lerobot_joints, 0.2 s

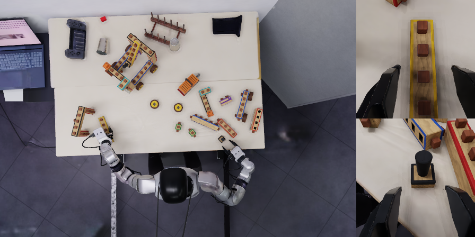R joints 33 -39 -28 4 29 -13 66, 137 -292 35, 69 52 -50, 60 -80 0, 47. L joints -13 40 37 -9 -18 77 -17, 277 384 42, 67 21 -71, 30 -95 1, 53. Camera 240 -24 1505, 5 -1 -100, -9 -100 0
{"right_j1.pos": 33.3, "right_j2.pos": -38.7, "right_j3.pos": -27.6, "right_j4.pos": 4.0, "right_j5.pos": 29.4, "right_j6.pos": -12.5, "right_j7.pos": 66.4, "right_grip.pos": 57, "left_j1.pos": -13.2, "left_j2.pos": 40.1, "left_j3.pos": 37.0, "left_j4.pos": -9.0, "left_j5.pos": -17.8, "left_j6.pos": 76.9, "left_j7.pos": -17.1, "left_grip.pos": 64}

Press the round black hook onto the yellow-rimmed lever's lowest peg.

{"right_j1.pos": 32.4, "right_j2.pos": -38.5, "right_j3.pos": -26.4, "right_j4.pos": 3.2, "right_j5.pos": 28.5, "right_j6.pos": -11.7, "right_j7.pos": 64.8, "right_grip.pos": 56, "left_j1.pos": -14.4, "left_j2.pos": 40.1, "left_j3.pos": 35.8, "left_j4.pos": -6.4, "left_j5.pos": -17.1, "left_j6.pos": 74.8, "left_j7.pos": -16.8, "left_grip.pos": 63}
